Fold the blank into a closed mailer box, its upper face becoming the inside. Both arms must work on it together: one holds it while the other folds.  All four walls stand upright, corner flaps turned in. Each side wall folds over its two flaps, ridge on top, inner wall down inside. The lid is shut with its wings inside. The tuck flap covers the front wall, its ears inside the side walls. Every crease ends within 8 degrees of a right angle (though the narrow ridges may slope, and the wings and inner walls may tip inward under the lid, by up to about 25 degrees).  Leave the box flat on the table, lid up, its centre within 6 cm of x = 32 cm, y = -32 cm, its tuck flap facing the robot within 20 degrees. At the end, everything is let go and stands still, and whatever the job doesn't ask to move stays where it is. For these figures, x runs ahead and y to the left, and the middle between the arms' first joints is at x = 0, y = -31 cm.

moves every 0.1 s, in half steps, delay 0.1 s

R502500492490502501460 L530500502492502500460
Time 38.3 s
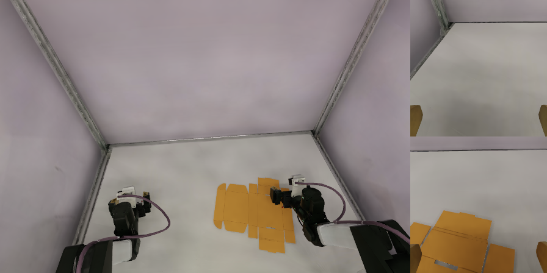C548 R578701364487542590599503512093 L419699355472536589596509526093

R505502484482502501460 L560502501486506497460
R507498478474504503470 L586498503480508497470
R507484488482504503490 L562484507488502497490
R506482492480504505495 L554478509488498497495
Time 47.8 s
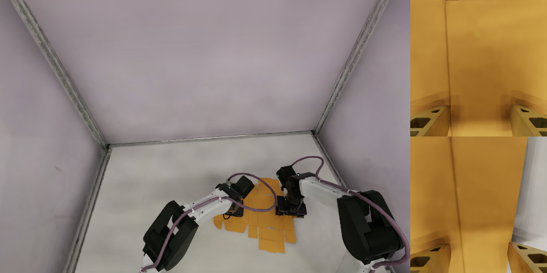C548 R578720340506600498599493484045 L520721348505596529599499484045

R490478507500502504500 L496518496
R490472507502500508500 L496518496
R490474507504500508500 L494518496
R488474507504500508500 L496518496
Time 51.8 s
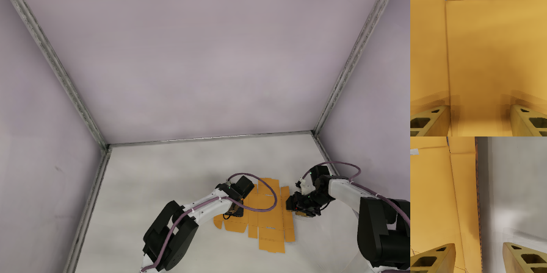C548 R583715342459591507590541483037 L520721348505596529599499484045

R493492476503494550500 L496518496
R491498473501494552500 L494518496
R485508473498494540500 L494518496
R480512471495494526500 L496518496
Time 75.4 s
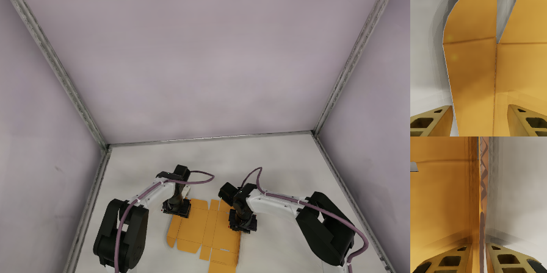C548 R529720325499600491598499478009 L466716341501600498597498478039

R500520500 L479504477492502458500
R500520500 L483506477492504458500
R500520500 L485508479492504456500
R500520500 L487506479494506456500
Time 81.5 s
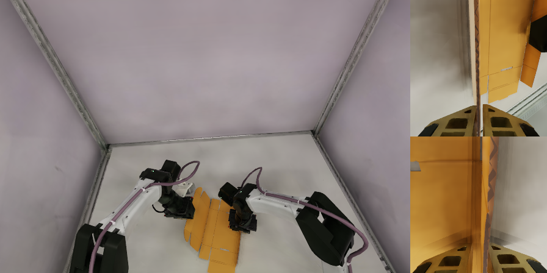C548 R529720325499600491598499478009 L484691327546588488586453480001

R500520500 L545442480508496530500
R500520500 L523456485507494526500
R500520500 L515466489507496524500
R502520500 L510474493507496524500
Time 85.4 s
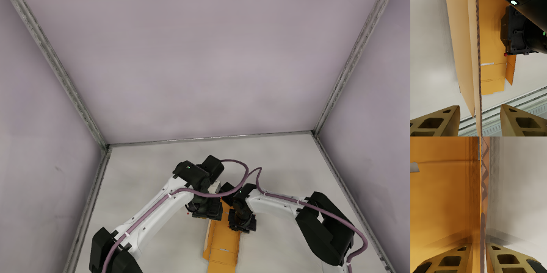C548 R528720325498600491598500478009 L500678322522597493595477478030

L451448477
R502488500 L467456482
R502478500498500498500 L485472487
R502478500 L466484494502500496530
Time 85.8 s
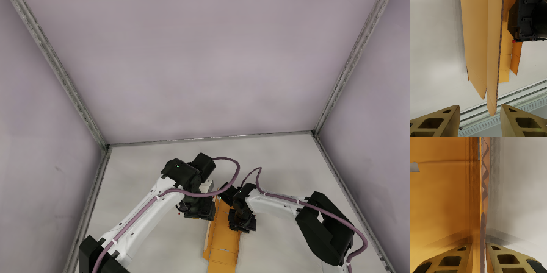C548 R528720325499600491598499478009 L494673320522597493595477478030

R502480500 L440484499502498496530
R502480500498500500492 L420486500506500494516
R502480500498500500492 L416484497513504491500
R502480500 L428486494523514483500
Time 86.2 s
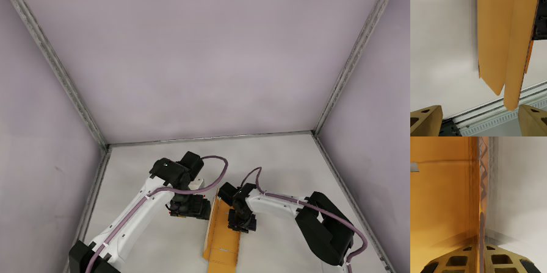C548 R528720325499600491598499478001 L485672320522597494595477480059

R502480500 L440486499533522476500
R502480500 L451492511544526470500
R502482500 L459494524550528467500
R502484498500502500500 L470506538554530467500
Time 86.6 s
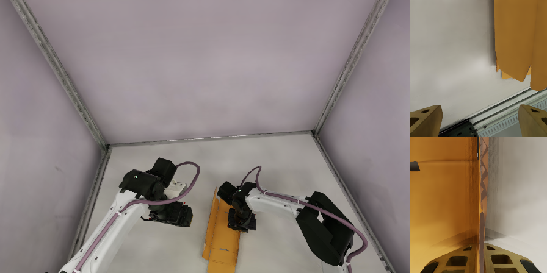C548 R528719325499600490598499478001 L473673317529596502592472471059

R500484498500504500500 L479512547556532467500
R498486500502512502500 L489518553558532465500
R496486502502518502500 L493518558562532465500
R494488504502532502500 L495516560564532465500
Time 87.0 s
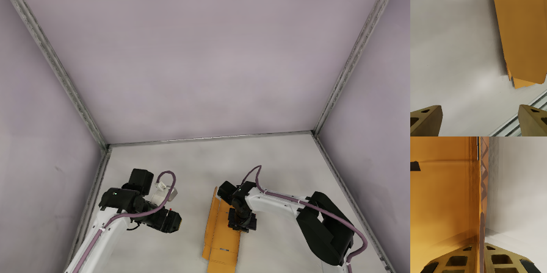C548 R528718325500599489597497477001 L467678319541590513585467459059

R490488503502542502500 L497512562566532466500
R488488505502550504500 L497508564568532466500
R484488505504556504500 L495506562570532466500
R480488507504558504500 L493506560570532466500
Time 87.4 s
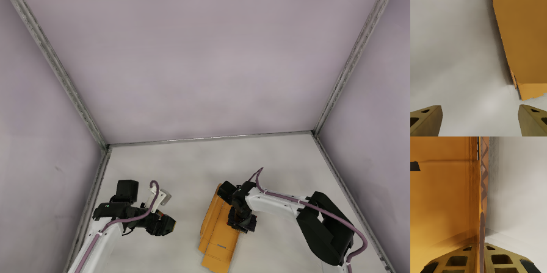C548 R528718325500599489591496459001 L463686325557578526573466441059

R475488509506558506500 L491508560568532466500
R471488510506558506500 L491514558566532468500
R467488514508558508500 L491514554566532468500
R463488518508558508500 L498514546568532468500
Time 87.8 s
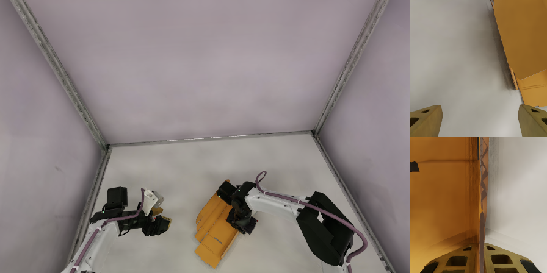C548 R528718325500599489576493436001 L460693331571561535561471426059

R459490520508558508500 L502516542568530468500
R457492522508558508500 L516516531568530468500
R459496522508558508500 L527514525568528468500
R465502518506548506500 L535512518560524473500
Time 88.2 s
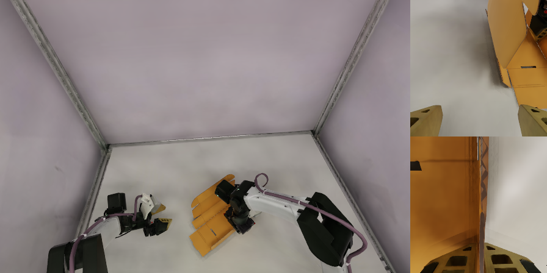C548 R525716326497600492556495418001 L460701335583542537548480414059

R469506516506536506500 L537508518551518479500
R473508515504526506500 L533498516541514484500
R477510513504516506500 L533494514531510488500
R479512511504510506500 L525494511523506489500
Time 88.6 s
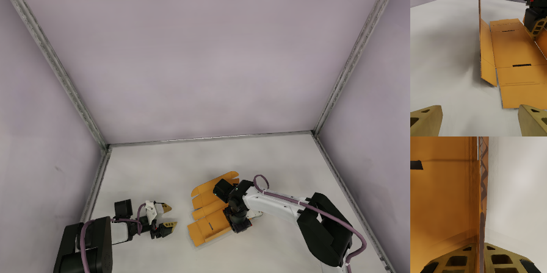C548 R523715327496600494541496409001 L464707337588528537541493409059

R481510511504504506500 L522496507515504491500
R481510511504502506500 L520498505510504493500
R481510509504502506500 L518496503508504492500
R483510509504502504500 L518500501506504494500
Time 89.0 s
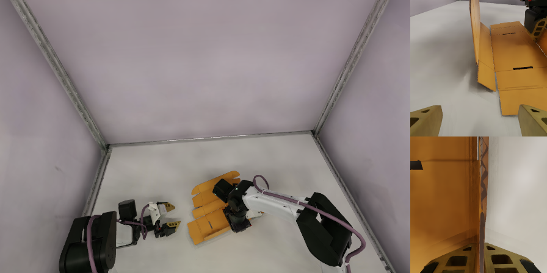C548 R522715328495600494539496408001 L467708338589525538540497408059

R488506505 L516504499504504494500
R492502504 L514504499504502494500
R496500502 L510502497
L508498496
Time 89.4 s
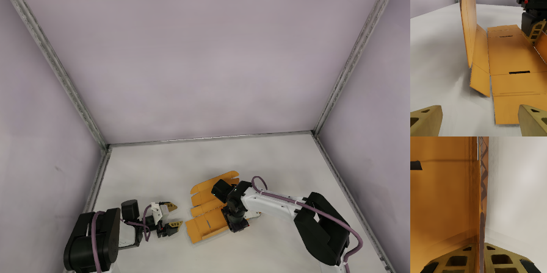C548 R520717329493600496538499408001 L469709338590523537539498408059

L506494498
L504496498
L504498496
L504498496
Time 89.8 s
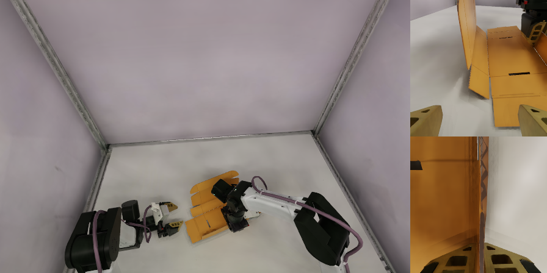C548 R520717329493600496538499408001 L469709339590522538539499408059

L504498496
L504498498
hold
hold
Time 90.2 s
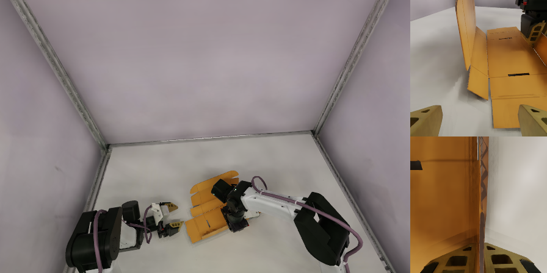C548 R520717329493600496538499408001 L470709338590522538539499408059

hold
hold
hold
hold
L510496509500502496475
